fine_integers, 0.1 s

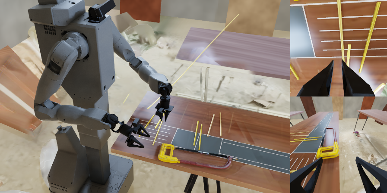R 446 -242 123, 93 -1 -37, -2 -100 -1, 89. L 466 53 54, 0 -13 -99, -100 6 -1, 22. Camera 873 -1462 1298, -27 78 -56, 94 33 0
44648,-24249,12270,-25948,359,-17662,8912,46649,5296,5413,20964,-22193,1485,2227

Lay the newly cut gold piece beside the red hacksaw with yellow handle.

44747,-24249,12468,-25948,359,-17662,8912,44946,8027,4639,20705,-21900,1694,3010
